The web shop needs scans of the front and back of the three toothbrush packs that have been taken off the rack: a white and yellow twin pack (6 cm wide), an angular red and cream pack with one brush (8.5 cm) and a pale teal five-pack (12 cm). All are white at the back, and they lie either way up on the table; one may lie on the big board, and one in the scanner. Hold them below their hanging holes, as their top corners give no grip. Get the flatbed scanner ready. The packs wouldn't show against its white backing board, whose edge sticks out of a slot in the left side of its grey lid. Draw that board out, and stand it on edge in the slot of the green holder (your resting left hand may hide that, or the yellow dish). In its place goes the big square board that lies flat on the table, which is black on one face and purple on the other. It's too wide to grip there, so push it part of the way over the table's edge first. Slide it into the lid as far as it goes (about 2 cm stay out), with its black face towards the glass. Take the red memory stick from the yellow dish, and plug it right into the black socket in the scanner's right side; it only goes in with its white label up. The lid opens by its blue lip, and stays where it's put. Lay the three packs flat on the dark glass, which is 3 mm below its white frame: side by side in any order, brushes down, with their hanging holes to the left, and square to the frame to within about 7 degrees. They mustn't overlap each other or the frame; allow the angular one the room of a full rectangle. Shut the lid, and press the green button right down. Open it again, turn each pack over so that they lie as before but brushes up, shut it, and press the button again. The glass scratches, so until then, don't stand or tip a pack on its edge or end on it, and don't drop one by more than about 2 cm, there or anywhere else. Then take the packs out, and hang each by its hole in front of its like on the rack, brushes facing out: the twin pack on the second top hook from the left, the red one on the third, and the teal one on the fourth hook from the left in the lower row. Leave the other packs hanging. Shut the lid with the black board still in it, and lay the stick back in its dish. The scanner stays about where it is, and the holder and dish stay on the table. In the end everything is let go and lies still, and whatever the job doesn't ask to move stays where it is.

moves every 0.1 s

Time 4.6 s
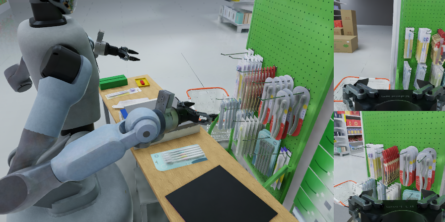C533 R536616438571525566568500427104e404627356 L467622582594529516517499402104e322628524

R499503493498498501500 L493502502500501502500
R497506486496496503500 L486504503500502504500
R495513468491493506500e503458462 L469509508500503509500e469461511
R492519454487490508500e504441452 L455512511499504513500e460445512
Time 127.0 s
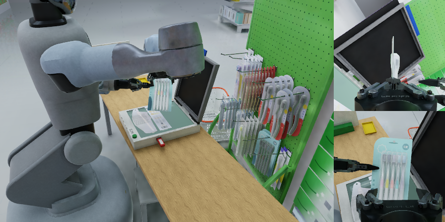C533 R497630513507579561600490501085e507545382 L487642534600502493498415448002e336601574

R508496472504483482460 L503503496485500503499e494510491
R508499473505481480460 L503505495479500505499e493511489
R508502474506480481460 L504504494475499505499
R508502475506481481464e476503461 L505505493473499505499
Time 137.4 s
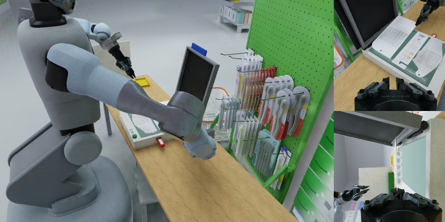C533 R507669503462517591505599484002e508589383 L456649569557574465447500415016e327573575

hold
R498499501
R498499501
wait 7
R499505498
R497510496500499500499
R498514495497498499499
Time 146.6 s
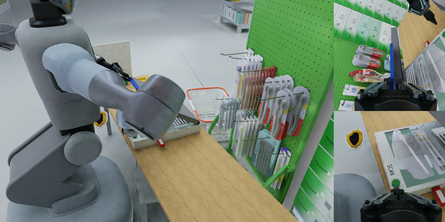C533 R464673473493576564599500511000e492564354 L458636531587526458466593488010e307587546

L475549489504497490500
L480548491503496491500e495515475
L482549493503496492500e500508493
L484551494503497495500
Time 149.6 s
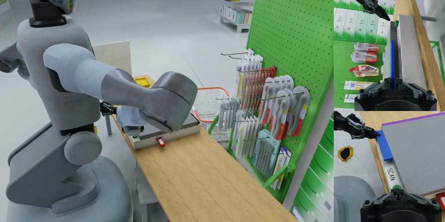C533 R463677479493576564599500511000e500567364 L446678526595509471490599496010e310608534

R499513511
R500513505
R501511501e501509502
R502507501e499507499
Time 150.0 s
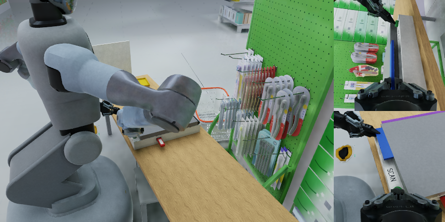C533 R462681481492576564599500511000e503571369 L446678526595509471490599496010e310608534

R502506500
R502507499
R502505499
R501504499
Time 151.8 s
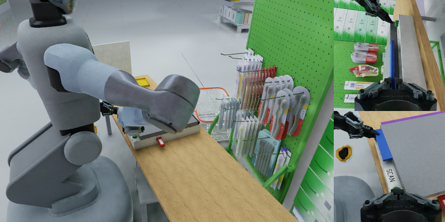C533 R463679481493577564599500511000e502570367 L446678526595509471490599496010e310608534

R507478471
R525479470501504500500e444489439
R541476477502505500500e438497444
R556475481503506499540 L500491500499501501505
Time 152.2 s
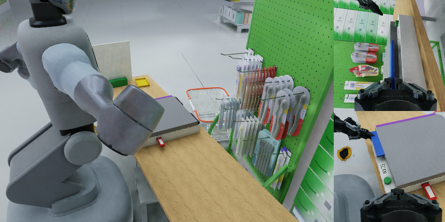C533 R473668468493575565600502508004e479565343 L446678527595510470489599496011e310607535

R562475482503507499540 L501481500499501503505
R565475481502507498540 L504468501498502502500
R565475481502507498533 L506458500497503501500
R560476482503506498520 L511446501497503501500e495464525
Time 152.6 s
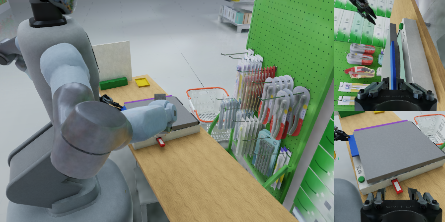C533 R495658460499573568600501500053e463568334 L445671527593517467480598494016e308598540

R555478483502506499510 L514440502497503501500e498459529
R540485488501505499500 L519436504496504502500
R527490492501503499500 L523434506495504503500
R512496496 L527433507495503504500
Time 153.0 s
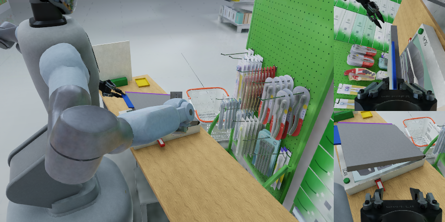C533 R508653456502572569600501496059e460570333 L449655529589524462470595489016e308584549

R507497499 L528435507495503506500e510466527
R502498500 L530438508495503506500e513472527
R501499501 L532443508495502507500
R502499500 L534445510495501508500
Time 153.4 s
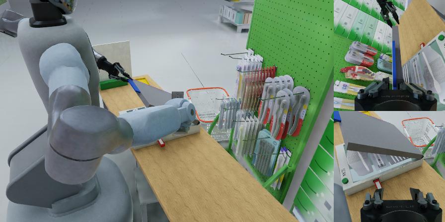C533 R509653455503572569600501495059e460570333 L459636533584534457455587482016e312573559

L536447511496501508500
L539450512496500510500
L540452514495500511500
L543454516496499511500
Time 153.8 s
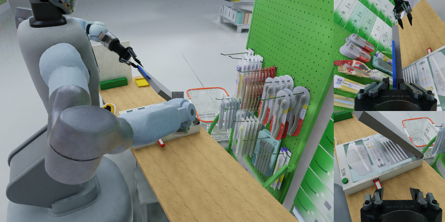C533 R509653455503572569600501495059e460570333 L472621538575547453438574475016e325572573

L545457517496498512500
L547462518496498513500
L547465520497498513500
L549469521497498513500
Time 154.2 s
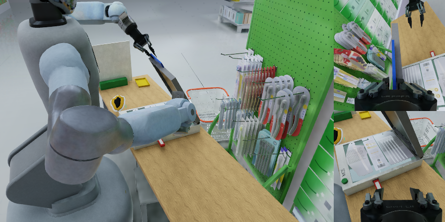C533 R510653455503572569600501495059e460570333 L488610544563561451423555469016e349566589

L551471522496497513500
L552476523497497511500
L552479524499497508500
L550484523500497505500
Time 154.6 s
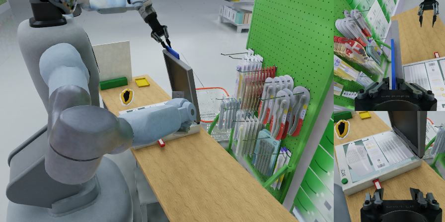C533 R510653455503572570600501495059e460570333 L509603553550571451414537466016e380556595

L549487523500498503500
L544492521499498502500
L543495520498498501500
L536498517498498501500
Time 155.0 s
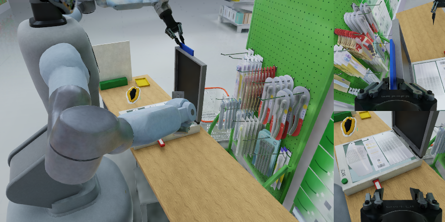C533 R510653455503572570600501495059e460570333 L525601560547573450412533465016e399551593

L531500515499498501500e533492492
L526501513499499501500e529493491
L525501512499499501500
L524502511499499501500
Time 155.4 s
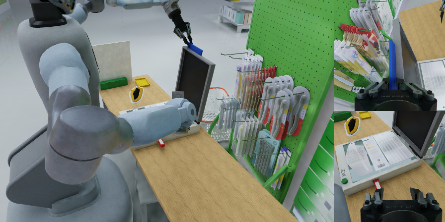C533 R510653455503572570600501495059e460570333 L534602564545574450411530464016e410549590

L523502511499499501500
L514500507
Re502495501 L506498504
Re502495501 L502498502
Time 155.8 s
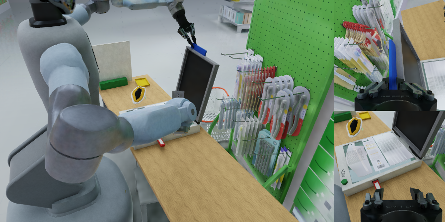C533 R510652456503572570600501495059e460569333 L539603566544574449411528464017e417550587

R498502500 L502498501
R499502500 L502497501
L502497502
L502498502
L502498501
L502498501
L502498501
L502497501
L502498501
L502498501
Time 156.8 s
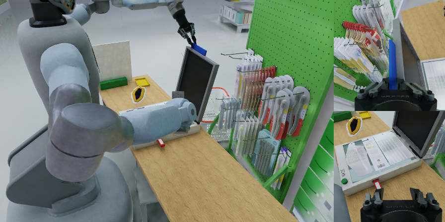C533 R510653455503572570600501495059e460568333 L539603566544574449411528464017e417550587

R499501503500501503460 L504488502500499499510
R500503506500503506460 L506478503500499499510
R501507512500506513468 L507470502499500499507
R501510518500508519486 L507470499
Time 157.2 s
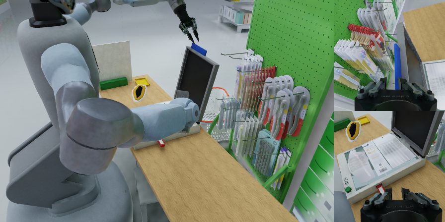C533 R509653460497571571598516489019e468566337 L541596568544574450411528463026e419547586

R503513522499509523495 L504482499
R504515524499511525500 L502492497e499491498
R505516524499511525500 L500498496e498492499
R504517523499511526500 L500498497
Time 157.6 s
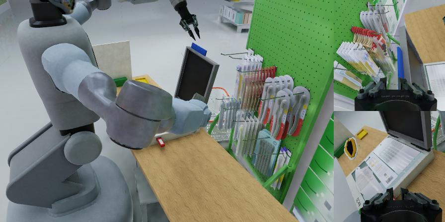C533 R509657471484567573585546477016e484563347 L542593568545574449412528463026e420545584

R505516524500511526500 L501498496
R505515524500511526500 L501498496
R505515524499511526500 L501498496
R505515525499511526500 L500498496
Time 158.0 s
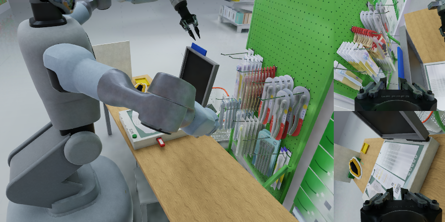C533 R510663483470555578551578464016e499567362 L542593569545574450412528463026e420544584

R504517528500512527500 L500498496e498493499
R504519529500512528500 L500498496e498492498
R502521520500508519500 L500499497
R503520512500505510500 L501498496
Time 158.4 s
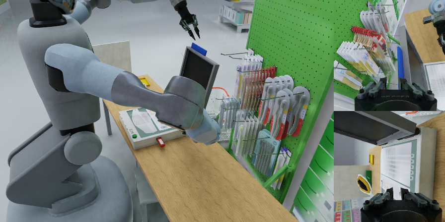C533 R510669494465543583518590461016e506574374 L542593569545574450412528463026e420543584

R501516506500502504500 L501498495
R500513504 L501498495
R501507502e505498510 L500498496
R501502500e504495507 L500498496
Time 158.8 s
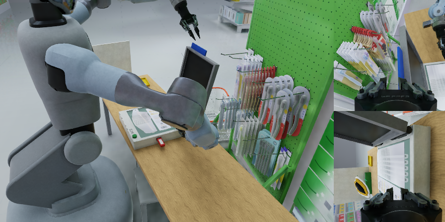C533 R510674496465542583515591460016e508577378 L542593568545574449412528463026e420543584

L500498496
R502499500 L501498496
L501498496
L500498497
L500498497
L500499497
L500499497
L500499498
L500499498
L500499498
L500499498
L500499498
L500499498
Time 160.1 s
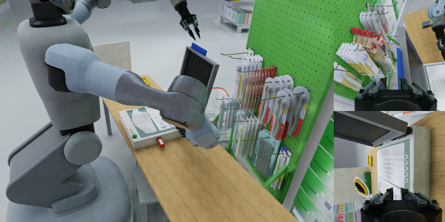C533 R510674495465542583516591460016e508576379 L542593568545574449411528463026e420543584

hold
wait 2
R499506501
R497512503
R495517503
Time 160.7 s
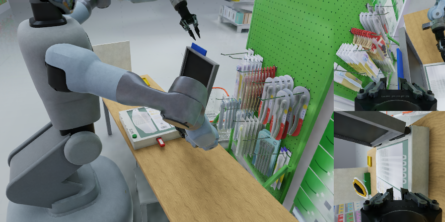C533 R510676497465542584516591461016e509577381 L542593567545573449411528463026e420543584

R496517502
R496511503e504501512
R496505505e505497512
R495502510
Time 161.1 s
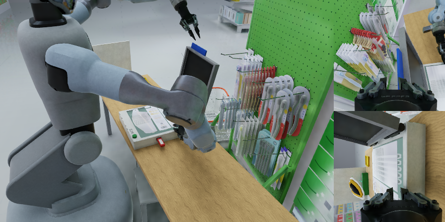C533 R509680499465542584516591460016e511578385 L542593567545573449411528463026e420543584

R494502513
R494502509
R495501505
R497501502500500501484
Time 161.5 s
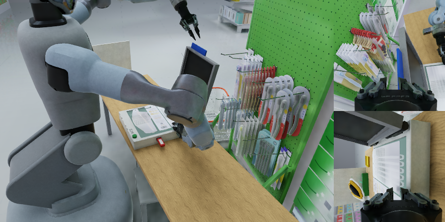C533 R508681502465543583516590460016e511579387 L542593567545573449411528463026e420543584

R497501501500500501484e502497504
R498500500500500500491e501497503
R499502499499500500493
R499502499499500500493
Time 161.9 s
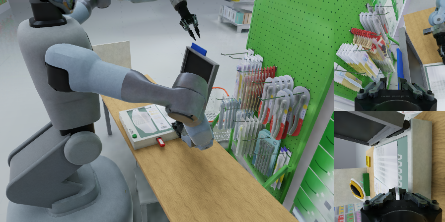C533 R507680502465542584515591461008e512578388 L542593567545573449411528463026e420543584

R499502498499500500493
R499502498
R499502498
R499502498
R499502498
R499502498
R500502499
R500502499
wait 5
R500499499502500501493
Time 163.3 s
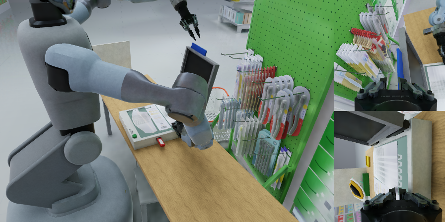C533 R507680502465542584515591460008e512578388 L542593567545573449411528463026e420543584

R500497499504500502493
R500490501510500504493
R500483503515500506493
R500481504515501507495
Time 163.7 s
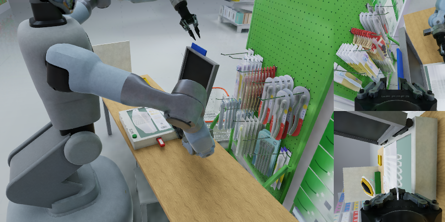C533 R506677502462527589509596475004e511583388 L542593567545573449411528463026e420542584

R501478505515501506500
R502473504509500503500e501498501 Le499494498
R502471503503500500500e502483494 Le499493498
R503467506504500494500
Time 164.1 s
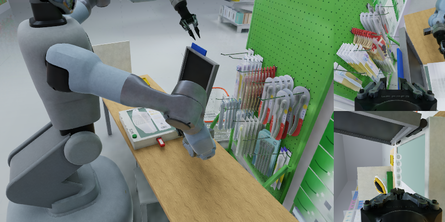C533 R507669502462518591507598483001e511583387 L542593568545573449412528463026e420541583

R501472506504500489500
R499475507505499482499
R499473509507498475499
R499473511508498469499
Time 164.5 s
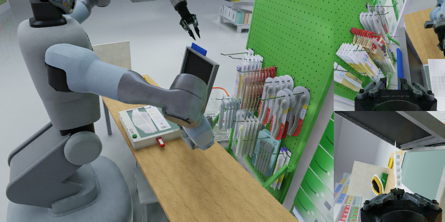C533 R508663504468526591538591488001e509576381 L542593567545573449411528463026e420541583

R498472512509498465499
R497474512509497467499e491491479
R495477511508497470499e491496481 Le499494498
R497478510508498471499 Le499493498
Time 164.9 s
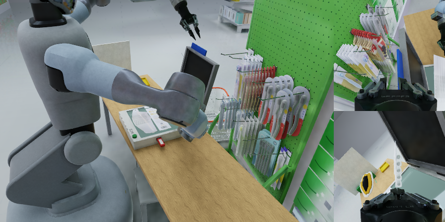C533 R508657507479532592578562496001e506571374 L542593567545573449411528463026e420540583

R495478510507497471499 L500501502
R497479510507497471499
R496481510508497471499e496500492
R496483509508496471499e496503492
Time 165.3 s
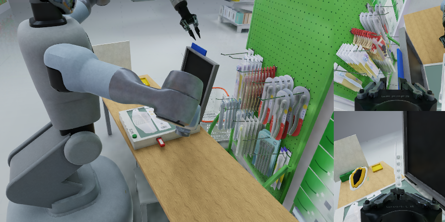C533 R509652510490532594598521503001e505569372 L542593567545573449411528463026e420539582

R495483509507496472499
R496484509507496472499
R495484509508495471499
R495487509507494472499 L493500499501500499540e490493502
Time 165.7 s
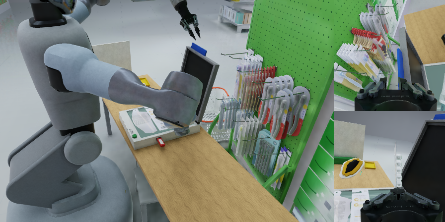C533 R510648512498526597597477508001e505570371 L542593567545573449412529463032e419539583

R494488509506494472499e498511498 L487500497501501499540e482491505
R496490509506494472499e498514497 L470499495502502498540
R498490508507494473499 L458499491502503496534
R499492508507494472499 L451502489502504496522
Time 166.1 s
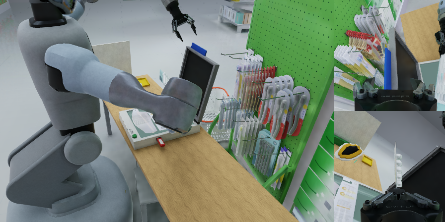C533 R509645515499519598577437512001e505574371 L530593566547573450412534466083e405537587

R499493508506494472499 L453507486502504497511
R498494508505493472499 L455516485502504497500
R499494509505493472499e501511503 L455524487502504497500
R500495509505493472499e500512503 L455537487502505497500
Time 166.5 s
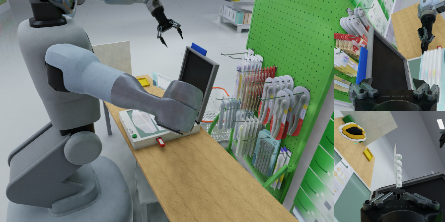C533 R508643518496513599542410513001e506577374 L512600562548572450412539472089e385542592

R501496508506493472499 L456545486502504497500
R501496508506492471499 L457553486501504498500
R501497508505492471499 L460555486501504497500
R503496508504493471499 L462557488501503498500
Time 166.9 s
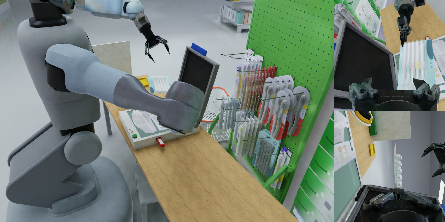C533 R508642521489508599498400508001e507579377 L496621559549571450413545478089e369552593

R503495509505493471499e502504506 L463556488500503498500
R502495509505493473499e502505505 L474546487
R503496508505495476499 L484538487500501500500
R502496506503496483499 L496522489
